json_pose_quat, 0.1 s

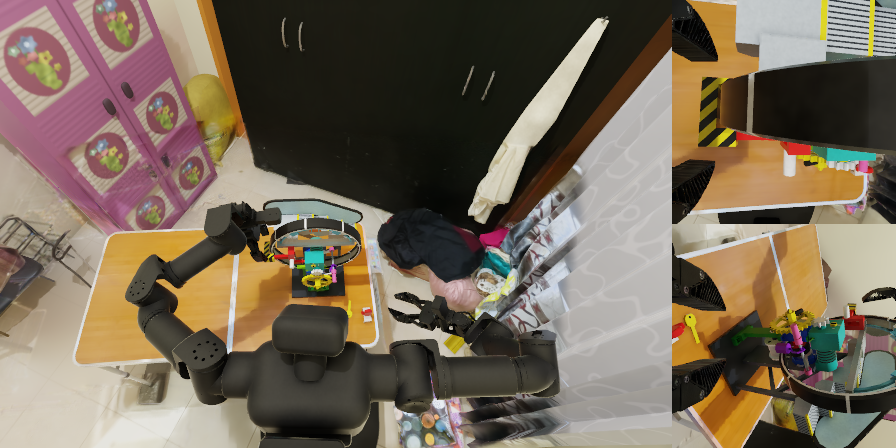R 302 -264 265, 43 81 -40, 89 -46 2, 48. L 469 198 352, 2 -27 -96, -100 -8 0, 92. Camera -142 -42 1521, 52 -1 -85, 2 -100 2
{"right": {"position": [0.302, -0.264, 0.265], "rotation": [0.278, -0.710, -0.440, -0.474], "gripper": 0.048}, "left": {"position": [0.469, 0.198, 0.352], "rotation": [0.093, 0.728, -0.672, 0.097], "gripper": 0.092}}

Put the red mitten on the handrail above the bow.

{"right": {"position": [0.321, -0.255, 0.214], "rotation": [0.282, -0.685, -0.528, -0.414], "gripper": 0.042}, "left": {"position": [0.458, 0.207, 0.366], "rotation": [0.105, 0.733, -0.658, 0.138], "gripper": 0.105}}
